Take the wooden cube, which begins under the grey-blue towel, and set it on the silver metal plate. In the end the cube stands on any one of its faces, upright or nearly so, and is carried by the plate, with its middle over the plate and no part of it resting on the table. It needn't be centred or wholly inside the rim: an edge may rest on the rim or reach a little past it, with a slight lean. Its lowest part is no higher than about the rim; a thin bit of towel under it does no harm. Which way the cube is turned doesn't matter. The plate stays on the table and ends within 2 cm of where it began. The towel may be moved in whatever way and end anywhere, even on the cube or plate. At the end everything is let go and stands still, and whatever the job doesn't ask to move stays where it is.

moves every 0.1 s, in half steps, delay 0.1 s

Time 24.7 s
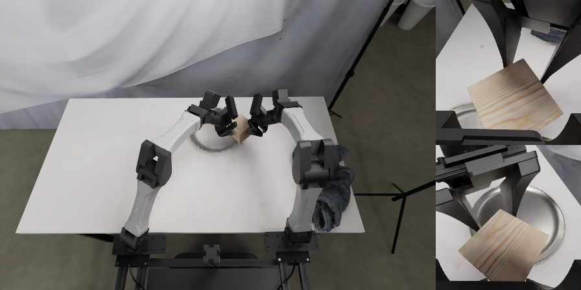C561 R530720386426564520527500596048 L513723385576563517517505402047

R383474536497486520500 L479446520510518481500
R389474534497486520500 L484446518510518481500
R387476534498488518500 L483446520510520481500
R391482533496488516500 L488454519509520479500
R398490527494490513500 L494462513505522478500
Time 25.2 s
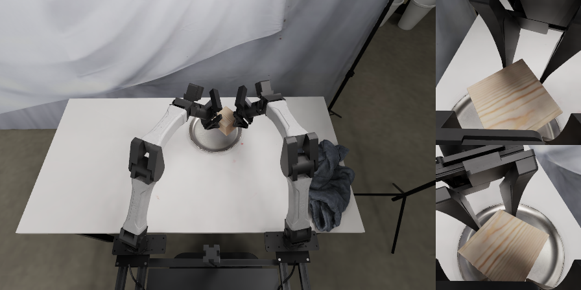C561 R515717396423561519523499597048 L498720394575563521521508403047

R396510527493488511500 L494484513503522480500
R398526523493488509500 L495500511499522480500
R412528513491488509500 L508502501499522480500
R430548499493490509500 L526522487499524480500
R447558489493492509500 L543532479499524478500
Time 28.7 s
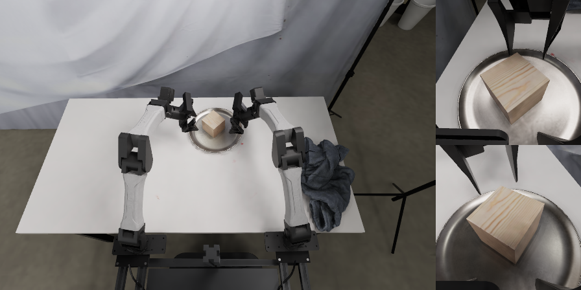C561 R513736401420559510518508598074 L474730402582555517514509401074

R525378497509496505500 L477408475494502499500
R523424493 L475454471490500499500
R524468487 L476496467484500502500
R523486491 L475514473484498502500
R522486499 L476512479486498502500
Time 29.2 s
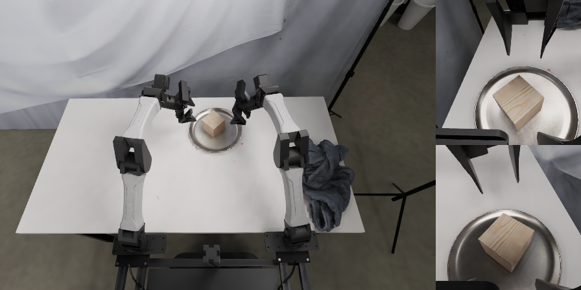C561 R513720402418557510516505599074 L474715402583553517512513402074

R520484504 L478508485490498501500
R513482506 L481506488492498501500
R503482506506500501500 L489504493
R495482505 L497502494
R494482503 L502500496
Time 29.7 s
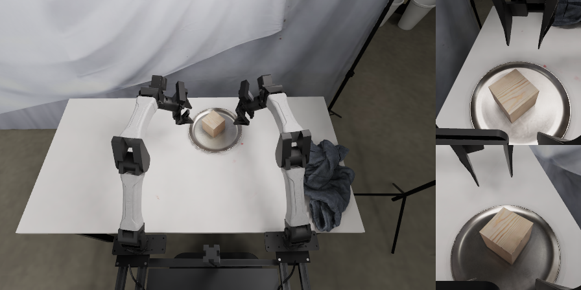C561 R517720402418557510516506598074 L471716400582554516513508401074

R494488501 L504500497
R496496499 L504498499
L504498501
R498504500 L504494502
R500504500 L501492504
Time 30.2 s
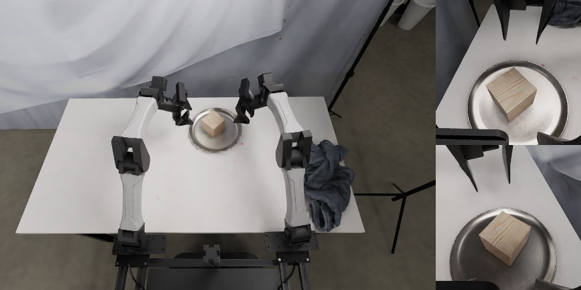C561 R517717402418556512516504599074 L471717400582555515513507401074

R500504500 L501492504
R500504502 L501492504
R500504502 L501492504
R500504502 L499492504
R500504502 L499494504
R500504502 L501494504
R500504500 L501494504
R500504500 L500494502
R500504500 L500494502
R500506498 L500494502
R500504498
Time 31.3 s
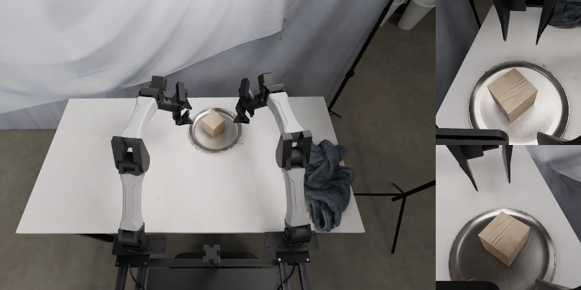C561 R517717402418556512516503599074 L471716400583554515513508401074

R500506498
R500506498
R500504498
R500504498
R500504498
R500504498 L500504498
R500504498 L500504498
R500504498 L500504498
R500504498 L500504498
R500504498 L498504498
L498504498
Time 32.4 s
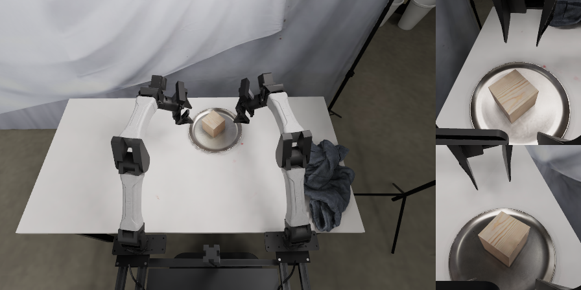C561 R517717402418556512517503599074 L471715400583554516513509401074

L500504498
L500504498
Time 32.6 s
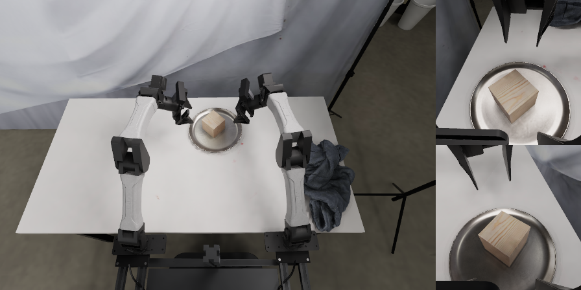C561 R517717402418556512517503599074 L471715400583554516513509401074

done
